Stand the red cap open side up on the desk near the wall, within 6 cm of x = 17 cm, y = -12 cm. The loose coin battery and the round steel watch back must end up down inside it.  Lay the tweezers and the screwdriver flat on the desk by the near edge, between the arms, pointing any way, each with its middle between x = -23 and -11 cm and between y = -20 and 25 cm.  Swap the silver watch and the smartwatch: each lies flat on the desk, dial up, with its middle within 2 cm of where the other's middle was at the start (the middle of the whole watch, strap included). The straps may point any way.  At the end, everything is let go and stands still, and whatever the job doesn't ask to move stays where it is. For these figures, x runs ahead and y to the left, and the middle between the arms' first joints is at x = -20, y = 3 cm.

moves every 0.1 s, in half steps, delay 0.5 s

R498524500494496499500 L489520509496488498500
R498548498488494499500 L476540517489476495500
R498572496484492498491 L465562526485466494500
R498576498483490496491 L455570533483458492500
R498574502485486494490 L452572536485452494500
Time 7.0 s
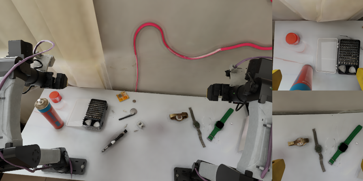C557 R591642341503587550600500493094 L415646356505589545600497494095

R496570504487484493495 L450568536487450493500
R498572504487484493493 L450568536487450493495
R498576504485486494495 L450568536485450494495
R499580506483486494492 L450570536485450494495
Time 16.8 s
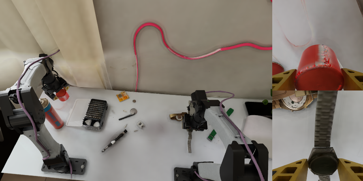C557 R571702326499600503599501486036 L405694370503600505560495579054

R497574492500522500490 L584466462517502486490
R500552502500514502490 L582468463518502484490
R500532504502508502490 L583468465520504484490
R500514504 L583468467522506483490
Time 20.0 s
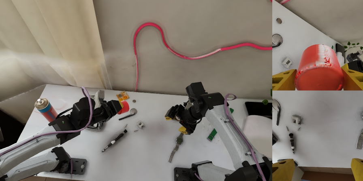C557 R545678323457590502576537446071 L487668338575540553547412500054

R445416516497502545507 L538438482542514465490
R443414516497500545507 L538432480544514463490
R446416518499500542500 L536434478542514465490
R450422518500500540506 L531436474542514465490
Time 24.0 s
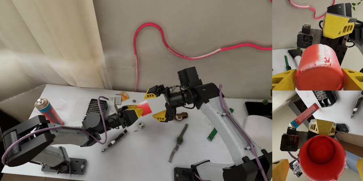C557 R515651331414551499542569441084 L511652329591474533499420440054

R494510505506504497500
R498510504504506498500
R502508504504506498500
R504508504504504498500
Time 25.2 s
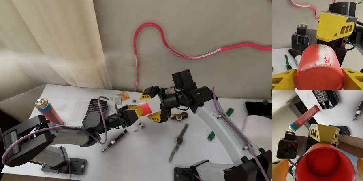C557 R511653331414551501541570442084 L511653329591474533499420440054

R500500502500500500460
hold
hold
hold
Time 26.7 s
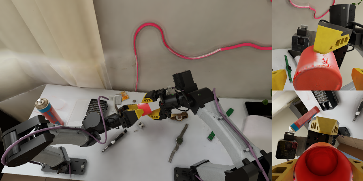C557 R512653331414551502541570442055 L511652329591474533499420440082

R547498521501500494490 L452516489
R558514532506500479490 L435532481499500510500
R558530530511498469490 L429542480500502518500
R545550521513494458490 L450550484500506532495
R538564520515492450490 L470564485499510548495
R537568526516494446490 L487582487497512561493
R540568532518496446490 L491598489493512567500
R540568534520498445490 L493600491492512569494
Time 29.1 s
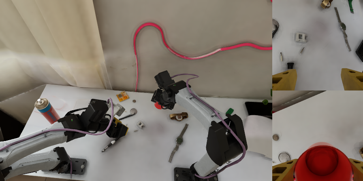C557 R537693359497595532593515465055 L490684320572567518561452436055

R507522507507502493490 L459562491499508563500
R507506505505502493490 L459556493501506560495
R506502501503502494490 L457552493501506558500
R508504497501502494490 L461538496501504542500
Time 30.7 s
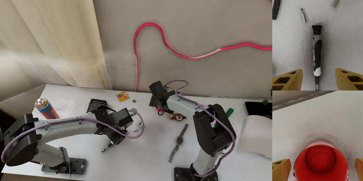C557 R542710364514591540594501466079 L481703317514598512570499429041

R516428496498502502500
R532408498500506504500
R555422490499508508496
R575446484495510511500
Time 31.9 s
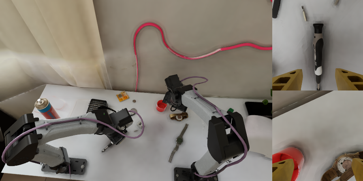C557 R560701360517593531589499454071 L480703317513598512570500428041

R565492473492502515500
R567492472492502515495
R566492475491502513495
R564490479493502513500
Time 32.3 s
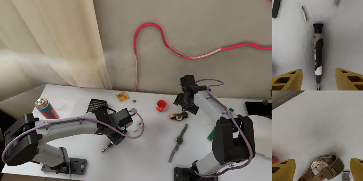C557 R573701357516596524586499448066 L480703317513598512570500428041

R566490482493502513495
R569492486494502515495
R567496486494502515500
R569496484492502515495
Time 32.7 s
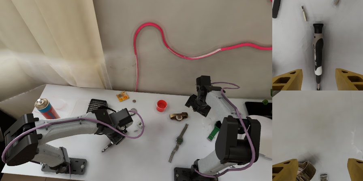C557 R587702352513598517581499442060 L480703317513598512570500428041

R569496484491502513495
R567494484493502513500
R559494485493500513500
R547494487495500513500
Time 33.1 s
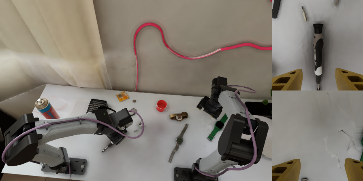C557 R600702349510599511577499436054 L480703317513598512570500428041

R537494492497498512500
R521494494499498510500
R515494494499498510494
R512494497499498510494
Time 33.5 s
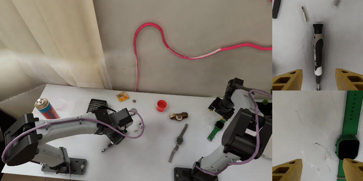C557 R614703346507600506573499431050 L480703317513598512570500428041

R514494498501498510500
R514494498501498508500
R512494499501498508500
R512492501501498508500
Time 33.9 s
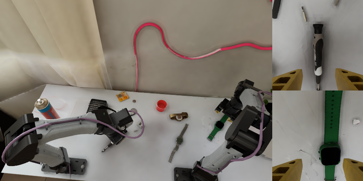C557 R621703344505600502571498430049 L480703317513598512570500428041

R512492501503500508500
R508494501503500508500
R500494502503498508500
R496494504503496508500
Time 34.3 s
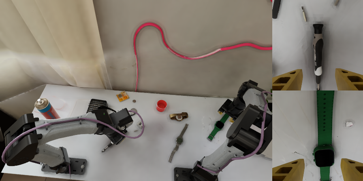C557 R624703343504600500570497429045 L480703317513598512570500428041

R494492505505496506500
R494492505505498506500
R494492505505498506500
R496492504505498506500
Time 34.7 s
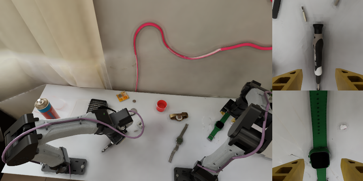C557 R627703342503600499569497428045 L480703317513598512570500428041

R498494502
R498496502
hold
hold
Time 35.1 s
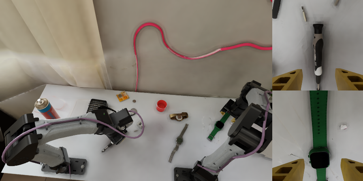C557 R627703342502600499570498429045 L480703317513598512570500428041

hold
hold
R502504502 L502506502
R504508502 L502512502
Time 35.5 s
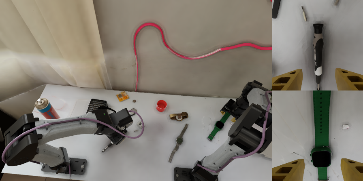C557 R626703343500600500571500429045 L480703317513598512570500428041

R504512502 L502514504
R504518502 L504516504
R506524501 L505514506500502498500
R504526502 L505514506
R504532498 L505514506
R502536496498498500500 L505514508
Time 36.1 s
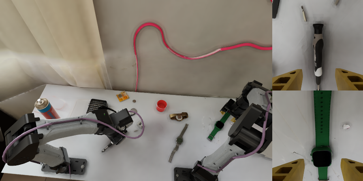C557 R626703343499600500571501429045 L480704317512599512570500428041

R502536496 L505514506
R502534496 L505514506
R504534498 L505516506
R504534496 L505514506500502498500
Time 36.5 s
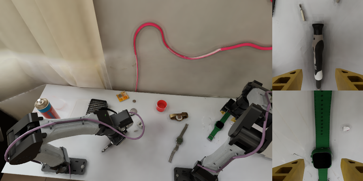C557 R627703343500600501571501429045 L480706317512599512569500428041

R504536496 L505516506
R502536496 L505514508
R502534496 L505514508
R501536494 L505514506
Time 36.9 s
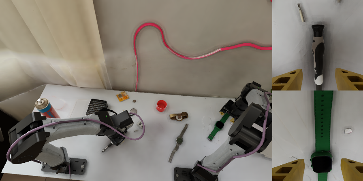C557 R627706343500600501571501430045 L481709317512599512569500428041

R501536494 L505516506
R499534494 L505514506
R500534496 L505516506
R500536496 L505516506
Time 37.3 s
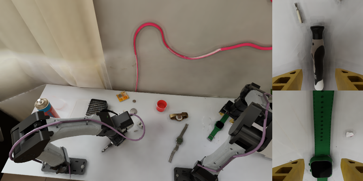C557 R627708343500600501571501430045 L481711317512599512568500427041

R500534496 L504514504
R499530494 L504508504
R499524494 L504502504
R499520494 L502500504
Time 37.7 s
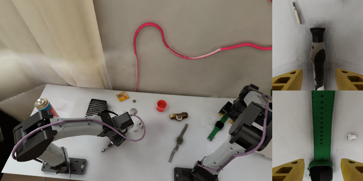C557 R627711343500600501572501430045 L481714318512599512568500427041

R499520494
R497520492
R497518494
R500514496
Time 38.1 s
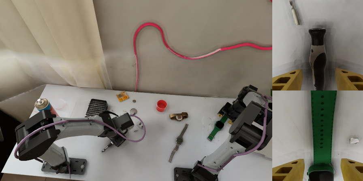C557 R627713343500600502572501430045 L481716318512599512568500427041

R502508500
R502506500
R502508500
R500508500
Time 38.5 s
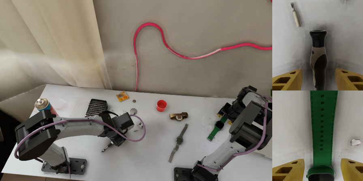C557 R627714343500600501572501430045 L481716318513598512568500427041

R500508500
R500508498
R500508498
R500508498
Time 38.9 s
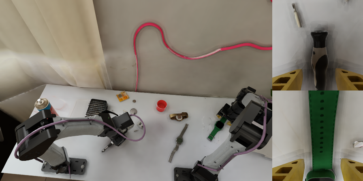C557 R627716343500600501571501430045 L481716318513598512568500427041

R500510500
R500508500
R500500500
hold
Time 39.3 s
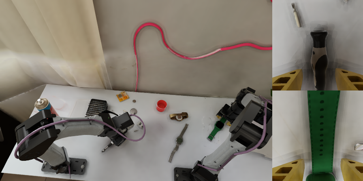C557 R627717343500600501571501430045 L481716318513598512568500427041

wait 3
R500502500
R500502500500500500460 L500500500500500500460
R500502500500500500460 L500500500500500500460
R500502500500500500475 L500500500500500500483
R500502500500500500475 L500500500500500500485
R500502500500500500475 L500500500500500500485
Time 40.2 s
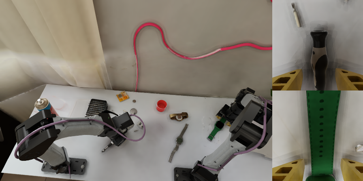C557 R627718343500600501571501430045 L481716318513598512568500427041

L500500500500500500485
R498478498 L498476500
R498454498 L498454498
R498428498 L498430498
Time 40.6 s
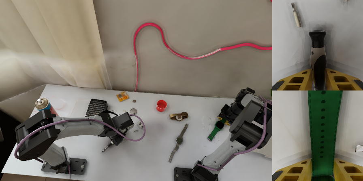C557 R627718343500600501571501430025 L481716318513598512568500427016

R500402500 L504408502
R502410504 L506422503
R500428502 L502448502
R498450496 L496476496
R498464496 L496482498
R500464500 L502480502
R502464502 L504480502
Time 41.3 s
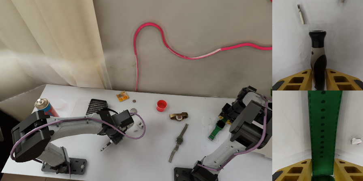C557 R627713343499600499571501430025 L481709318512599511568500427016

R502466504 L506480503
R505472506 L508482503
R502486504 L506488503
L504496502
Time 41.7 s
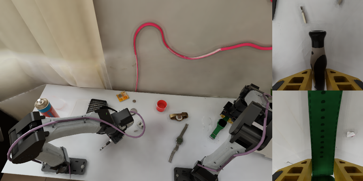C557 R627710342498600499571500430025 L480707318511599511568500427016

R500506498
R500506500
R500506500
R500506500
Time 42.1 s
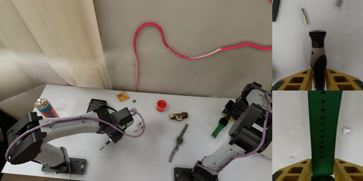C557 R627705343500600501571501430025 L481704318513599512568500427016

R500506500
R500504500
R500504500
R500504500
R500504500
R500504500
R500504500
R500504500
R500504500
R500504500
R500504500
R474504499498492500490 L500500478
R449504498498484500490 L499500454
R425504494498476500490 L496498432
R411492494502470500490 L489500419
R413478498506470497490 L479502418498492504490
R417474499508472495490 L473506421499490506490
R415480497508472497490 L472516427501488506490
R413486494506472497490 L472526431503488506490
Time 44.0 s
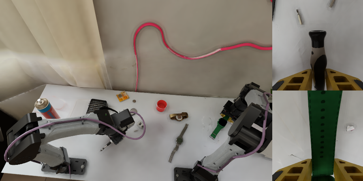C557 R623707342498600499574500432025 L482704315514598511567499426016

R415494493504472498490 L474544451503486506490
R417498495506474497490 L481558470502486504490
R433520497506480499490 L487566491504486502490
R447538496506486499490 L492572501506488501490
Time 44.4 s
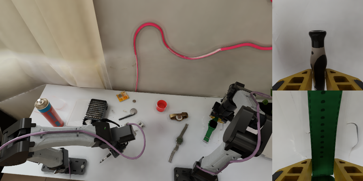C557 R609706341498600498584500445025 L483702301516598509564497423016

R472552501506494499490 L494554505506492501490
R487558508508498497490 L497532506506494499490
R495540513508502497490 L497516506506496499490
R497524512506502499490 L493512507504496502490
